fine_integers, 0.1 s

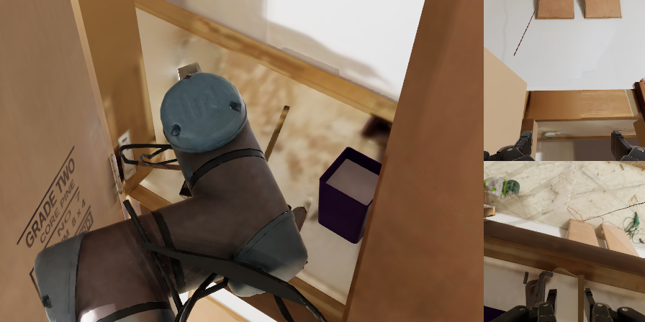R 546 277 56, 29 5 -96, -24 97 -2, 33. L 254 599 101, 85 3 -52, -1 100 3, 88. Camera 149 1 764, 52 37 -77, 57 -82 0
54569,27665,5581,-3424,28238,287,3322,25444,59896,10135,43,21178,415,8759

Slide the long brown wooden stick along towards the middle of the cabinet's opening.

58109,30832,3779,-3958,28406,471,2821,25444,59896,10136,43,21177,415,8760
